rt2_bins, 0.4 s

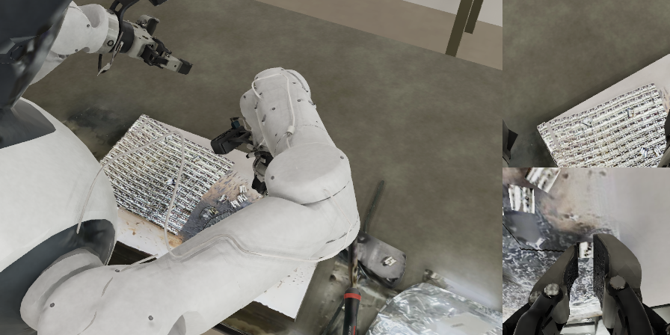R 459 -27 47, -2 0 -100, 100 3 -2, 11. L 455 242 248, 79 -13 -60, -16 -99 1, 120. Camera -89 -545 991, 45 48 -75, 72 -69 0

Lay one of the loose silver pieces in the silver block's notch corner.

0 98 149 156 128 129 137 255 128 128 128 128 128 128 0
